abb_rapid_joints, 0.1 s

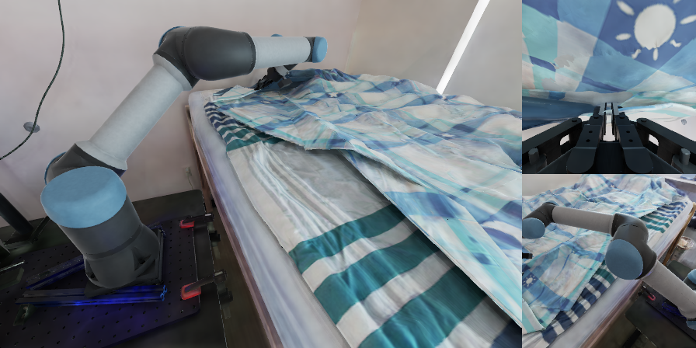R joints -153 -37 36 -76 -41 73, 641 -567 256, 60 47 -64, -61 79 0, 6. Camera -380 -212 466, 77 -29 -57, -34 -94 1
MoveAbsJ [-153.5,-36.6,35.8,-76.1,-41.3,72.6], vmax, fine, tool0;
g_MoveTo 6.2;

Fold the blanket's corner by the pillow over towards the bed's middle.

g_MoveTo 19.9;
